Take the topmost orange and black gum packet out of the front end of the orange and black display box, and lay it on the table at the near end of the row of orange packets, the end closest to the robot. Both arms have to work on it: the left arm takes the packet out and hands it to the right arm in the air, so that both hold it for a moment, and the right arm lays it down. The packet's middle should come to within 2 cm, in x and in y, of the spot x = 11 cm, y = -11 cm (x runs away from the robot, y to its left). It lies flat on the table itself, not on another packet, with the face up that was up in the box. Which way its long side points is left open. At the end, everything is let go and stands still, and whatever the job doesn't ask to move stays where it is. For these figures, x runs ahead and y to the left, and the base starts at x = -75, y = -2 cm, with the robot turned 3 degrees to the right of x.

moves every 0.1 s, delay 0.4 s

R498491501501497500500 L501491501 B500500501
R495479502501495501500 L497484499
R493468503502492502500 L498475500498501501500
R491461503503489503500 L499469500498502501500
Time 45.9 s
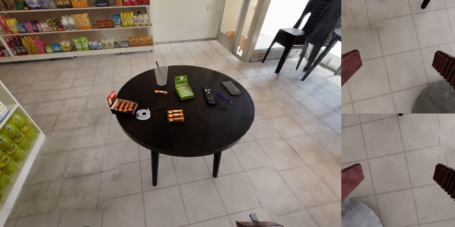C542 R594740307496592540600503502092e605644189 L406738295504590543600497498092e397640175 E500542

R489449503503486503500 L500456503498502501500
R487440504503483503500 L500447503497502501500
R486435504504482504500 L501443505497502501500
R486434504504482504500 L501441505498502501500
R485434504504482504500 L501440506498503501500
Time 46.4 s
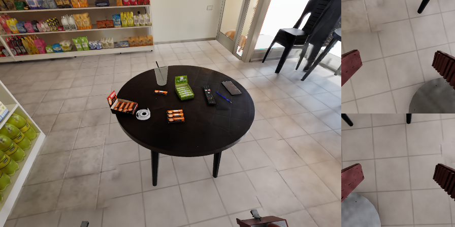C542 R590723308486590541598506519092e612643188 L408722297505591542600496497092e396640176 E500542

R485433505505481504500 L502441506497503501500
R485434505505481503500 L502440508498502502500
R484434505504482503500 L503440509498502502500
R479435506504482504500 L505441512498503501500
R476435507505481504500 L506441515498503501500
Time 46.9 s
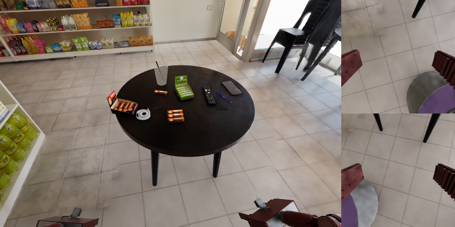C542 R582689310466586538585510552092e626640194 L410690300506593537600497492092e394642186 E500542

R471438508505481504500 L507443519498502501500
R466441509504481504500 L509444524498502501500e518497576
R459445510504481503500 L512447529498502501500e521490580
R455448511505481503500 L515449533498502500500
R449454512505481504500 L517454538498503501500
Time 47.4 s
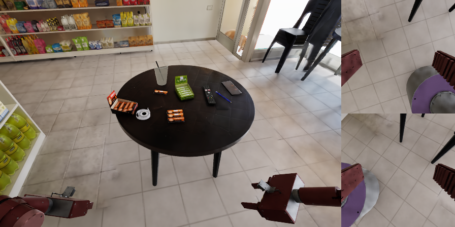C542 R571657313449581530562510578092e632638215 L414659307505594534599499488092e397644214 E500542

R445459513505481504500 L518458542498503501500
R442466513505481504500 L519465546
R440470513504481504500 L520470548498502501500e503466554
R446478511503483504500e451490537 L518479542498502501500e496469543
R453484509503485503500e451492527 L513485537
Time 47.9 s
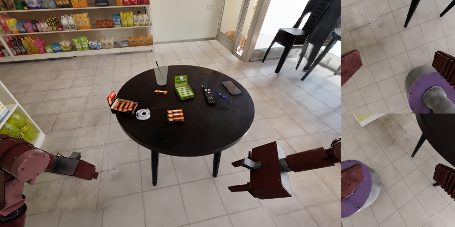C542 R547633319437576516532507595092e622636245 L424633325506595530598500482092e406636252 E500542

R461490506502488503500 L510492529498501501500
R468491505502491502500 L509494524
R476494504502493502500 L506497518e490486515
R480494502502494502500 L504498515e486488512
R489496500501497501500e475499500 L498500508
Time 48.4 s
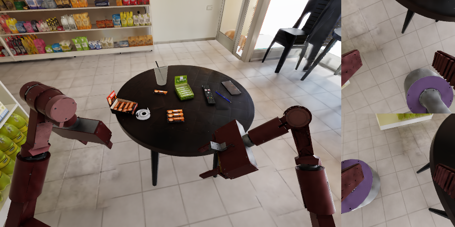C542 R521623325431572500503502600092e601631263 L433622346506596527598500480092e408622273 E500542

R495496498 L497501502
R498497499 L497503499
R499498499 L496503499
R500498499 L496503499
R500498499 L497503499
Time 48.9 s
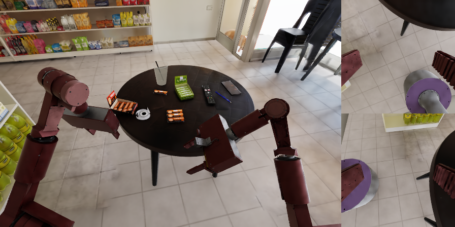C542 R513622327430571496495500600092e589629266 L436620353506596527598500479092e407616279 E500542

L498502500
hold
hold
hold
hold
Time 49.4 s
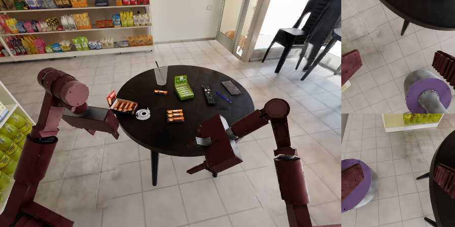C542 R513622327430571496495500600092e589629267 L436621352505596527598500479092e407616280 E500542

B505500500
B510500500
B515500500
B518500500
B520500500
B520500500
B520500500
B520500500
B520500500
B520500500
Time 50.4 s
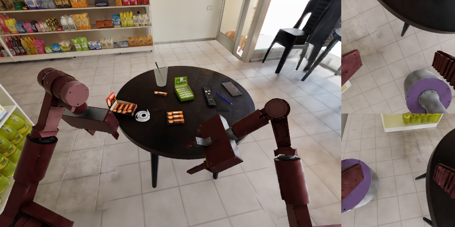C543 R515626326430571496495500600092e591632266 L438624352505596527598500480092e409620278 E500542

B520500500
B520500500
B520500500
B520500500
B520500500
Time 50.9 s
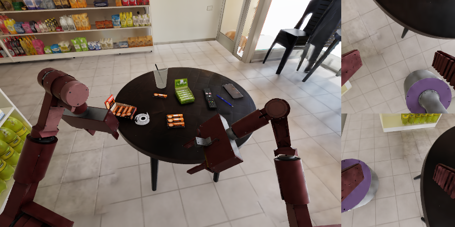C542 R513623329430571497496500600092e588630267 L436622355506596527598500478092e406617282 E500542

B520500500
B520500500
B520500500
B520500500
B520500500
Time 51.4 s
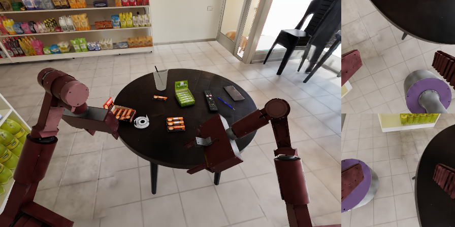C543 R514624328430571497496500600092e589631267 L437623354506596527598500479092e407619281 E500542

B520500500
B520500500
B520500500
B520500500
B520500500
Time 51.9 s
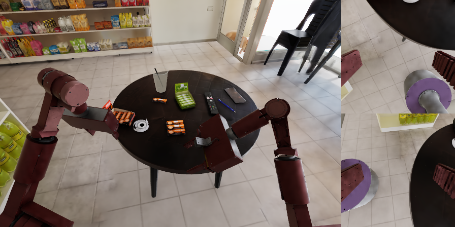C543 R513626327430571497495500600092e588632266 L435624353505596527598500479092e406620279 E500542

B520500500
B520500500
B520500500
B520500500
B520500500
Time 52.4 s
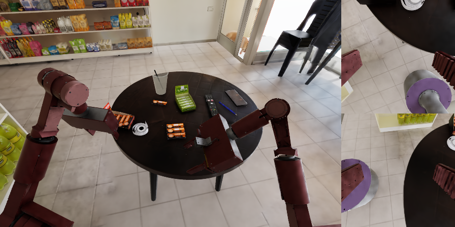C542 R512623327430571497496500600092e587630266 L435622354506596527598500479092e405618281 E500542

B520500500
B520500500
B520500500
B520500500
B520500500
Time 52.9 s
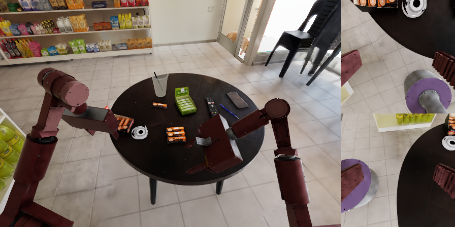C542 R514623329430571497496500600092e589630268 L436622355506596527598500479092e407618282 E500542

B520500500
B520500500
B520500500
B520500500
B520500500
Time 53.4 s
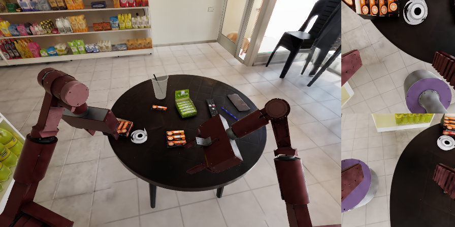C543 R512628325430571496495500600092e587635264 L434627350505596527598500480092e406623277 E500542

B520500500
B520500500
B520500500
B520500500
B520500500
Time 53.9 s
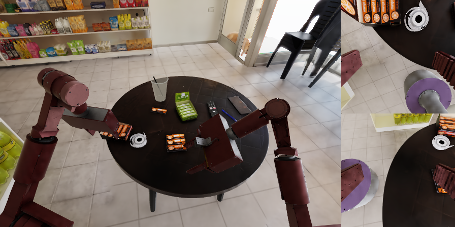C543 R513626328430571496495500600092e588633267 L435625353505596527598500480092e407620280 E500542

B520500500
B521500500
B520500500
B520500500
B520500500
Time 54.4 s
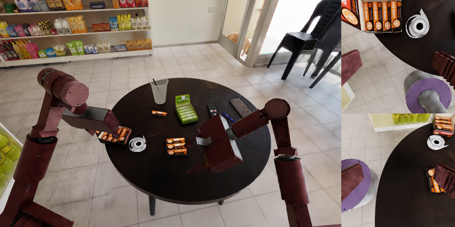C542 R511622331430571496494500600092e586629271 L433621356505596527598500480092e405617282 E500542

B520500500
B520500500
B520500500
B520500500
B520500500
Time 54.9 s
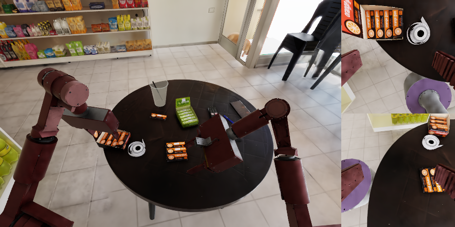C543 R513624326430571496495500600092e589631266 L435623352505596527598500480092e407619278 E500542

B520500500
B520500500
B520500500
B520500500
B520500500
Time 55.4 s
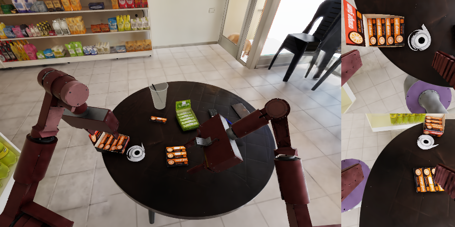C543 R512624329430571497495500600092e587631268 L434623355505596527598500479092e406619281 E500542

B520500500
B520500500
B520500500
B520500500
B520500500
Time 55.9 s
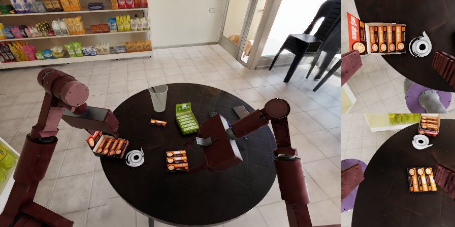C543 R514624328430571496495500600092e589631268 L436623353505596527598500480092e407619280 E500542

B516500500
B511500500
B506500500
hold
hold
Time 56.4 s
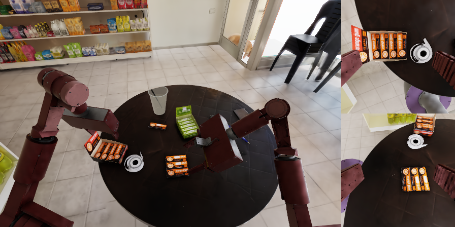C543 R514624328430571496494500600092e590630268 L436622354505596527598500480092e408618279 E500542

hold
L502511498499501500492
L505522497499500500492
L507538496500499500481
L508550495500499500483e491523474
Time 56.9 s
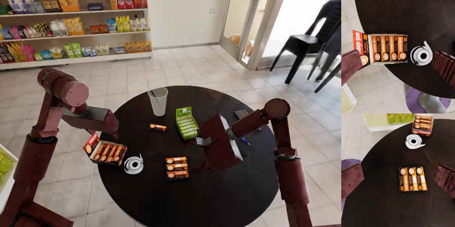C542 R514623327430571497495500600092e589630267 L437622353506596527598500479092e407619278 E500542

L506548495499499500484e490520476
L503540496499499500488
L502529497500499500490
L500521498500499500493
L500510500
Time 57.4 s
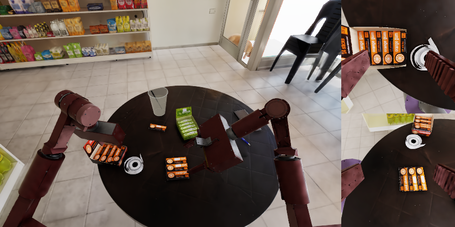C542 R514623327430571497495500600092e589630267 L440641352506597525598499480064e406626271 E500542

L500503500
hold
hold
L500504501
L500509501
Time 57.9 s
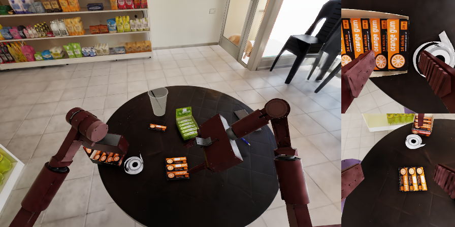C542 R514623327430571497495500600092e589630267 L441650351506597525598499481055e404630265 E500542

L500512500
L500512500
L500510500
L500508500
L500505500500500500495
L500503500500500500495
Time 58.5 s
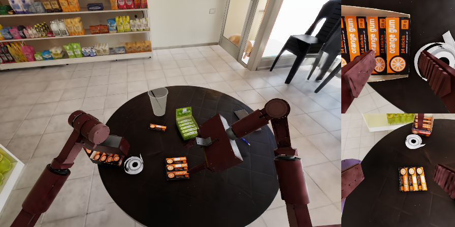C542 R514623327430571497495500600092e589630267 L441654352506596526598499481055e404631264 E500542

hold
hold
hold
hold
L500500500500500500476
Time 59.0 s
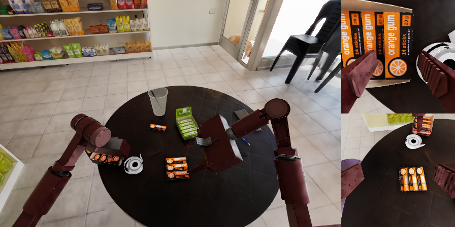C542 R514623327430571497495500600092e589630267 L441656352506596526598499481051e404632263 E500542

L499500500500500500476
L500500500500500500491
hold
hold
hold
L500500500500500500506
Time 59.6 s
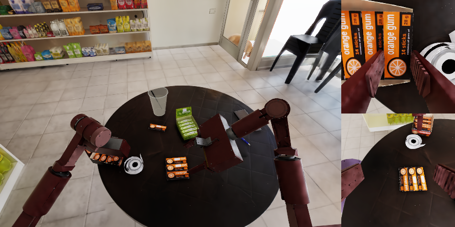C542 R514623327430571497495500600092e589630267 L441656352506596526598499481031e404631263 E500542

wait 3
R498501501 L499490500
R495502502 L498480500
R493504503500500500493 L503468499500504500500
R492505503500500500493e484501496 L508461497500508500500
R490506504500500500491e480501496 L517468494500516500500
R487507504499500501493 L524479491500523500500
R485508505499500500489 L528489489500525499500
R484509506500500500491 L530495489499525499500
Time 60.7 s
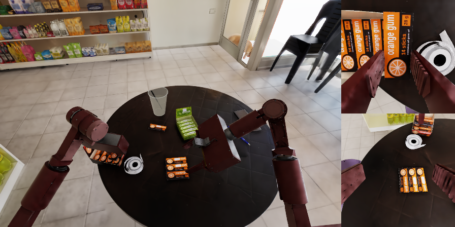C542 R512624329430571497495499600087e587630266 L442645351506597525597500476031e404629267 E500542

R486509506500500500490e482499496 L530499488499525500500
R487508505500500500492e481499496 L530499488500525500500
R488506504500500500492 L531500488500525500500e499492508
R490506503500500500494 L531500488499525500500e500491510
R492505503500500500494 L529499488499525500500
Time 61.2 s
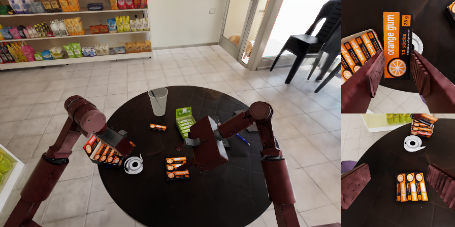C542 R505629331430571497495500600070e581630265 L456640345517597519576499436031e406624272 E500542

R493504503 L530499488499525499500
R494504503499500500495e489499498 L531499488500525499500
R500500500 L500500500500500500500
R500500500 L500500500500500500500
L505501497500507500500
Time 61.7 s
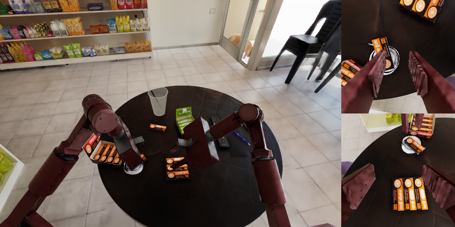C542 R500632333430571496495501600060e576629265 L472640338524597507538498408028e407621276 E500542

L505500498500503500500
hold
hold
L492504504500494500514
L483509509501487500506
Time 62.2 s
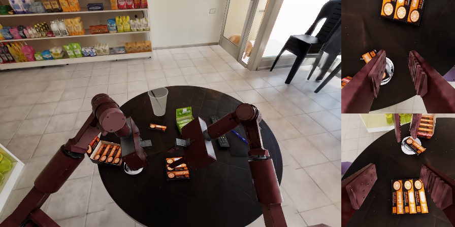C542 R499632333430571495495501600057e573629264 L476640336525597505528498404028e409620277 E500542

L478513511501484500505
L477515512501483500505
L478517512501482500510
L479519510501482500507
L486519507501485500507
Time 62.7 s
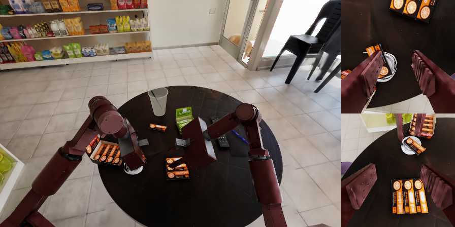C542 R499632333430571495495501600057e573629264 L470643340523597510543499410040e407622275 E500542

L492518504501488500505
L497510501500494500500
L499503499
hold
hold
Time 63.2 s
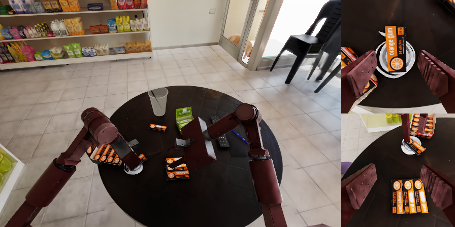C542 R499632333430571495495501600057e573629264 L462652345519596518567500426054e403627269 E500542

L500505499
L499510499
L499512498
L499512498
L499509499
L500506500
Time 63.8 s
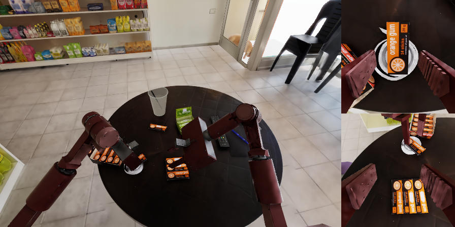C542 R499632333430571495495501600057e573629264 L461654344520596518569500427054e403628267 E500542

L500504500
L500503500
hold
hold
hold
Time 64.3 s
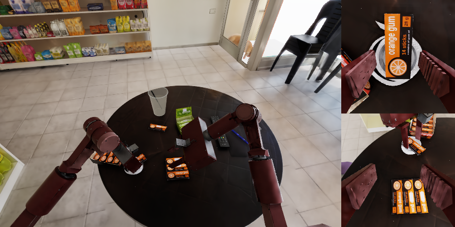C542 R499632333430571495495501600057e573629264 L461658344520596518569499428054e402630265 E500542

hold
L500501500
L500502500
hold
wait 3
L500500500500500500471
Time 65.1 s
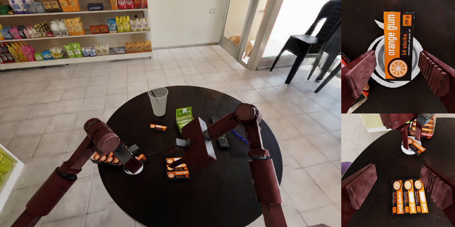C542 R499632333430571495495501600057e573629264 L461659344520596518569500427054e402630264 E500542

L500500500500500500471
L500500500500500500489
L500500500500500500494
L500500500500500500494
L500500500500500500494
L500500500500500500504
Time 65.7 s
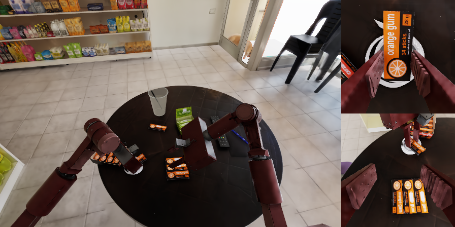C542 R499632333430571495495501600057e573629264 L461659344520596518569500427032e402630265 E500542

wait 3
R499500500 L499491500
R499501500 L499482501
R498501500 L502472501500506500500
R498501501 L505465500500512500500
R498501501 L515467495500518500500
R498501501501500500500 L523473491500522499500
Re493500497 L529482488499523499500
R498501500e492500497 L533490486499523500500
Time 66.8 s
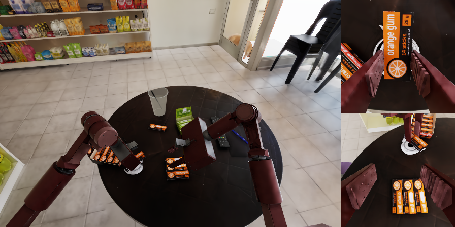C542 R499632333430571495495502600057e573629264 L461649344520597516562500422032e403626269 E500542

R498501500 L533494485500522500500
R498501500 L531496485499521499500
L524498489499516499500
R498500500 L518498492500511500500
L509499496500506500500
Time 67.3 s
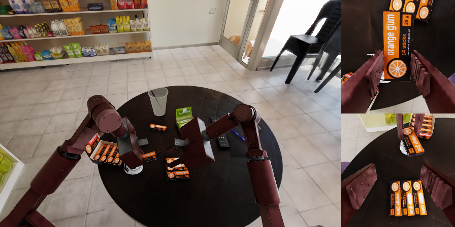C542 R498633334430571497495500600057e571629264 L476640337526596506524499403031e408620277 E500542

L503499499e497496503
Le496497503
hold
hold
hold
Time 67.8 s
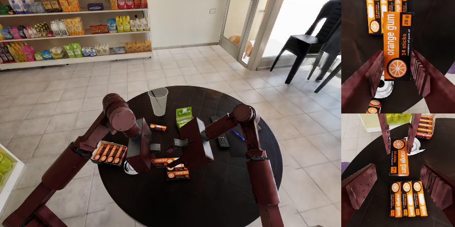C542 R498633334430571496495500600057e571629264 L484640333527596500506498400031e412617279 E500542

R496505500
R491509500
R488511499499500500495
R488512499499500500495
R490509500
R493507500
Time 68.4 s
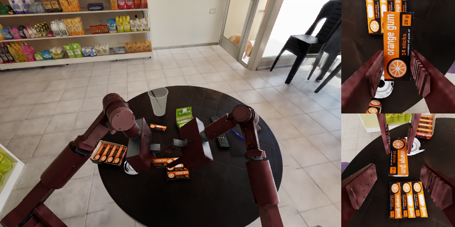C542 R496635334430571496495501600057e571629263 L484640333527596500506498400031e411617280 E500542

R496504500
R498502499
R499501499500500500472
R500501500500500500472
R500500500500500500489
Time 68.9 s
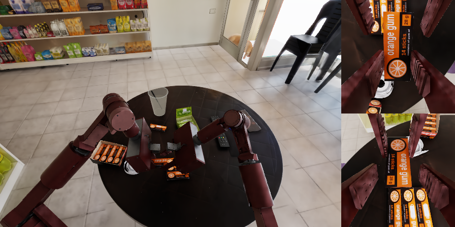C542 R492639334430571496495501600053e569629262 L484640333527596500506498400031e411617280 E500542

R500500500500500500494
R500500500500500500494
R500500500500500500494
R500500500500500500504
hold
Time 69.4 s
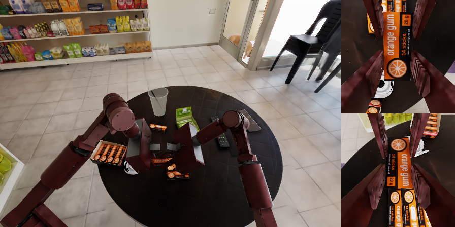C542 R491639334430571496495501600032e569629261 L484640333527596500506498400031e411617280 E500542

hold
hold
L500500500500500500521
L500500500500500500521
L500500500500500500508
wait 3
L498495500
L496490500
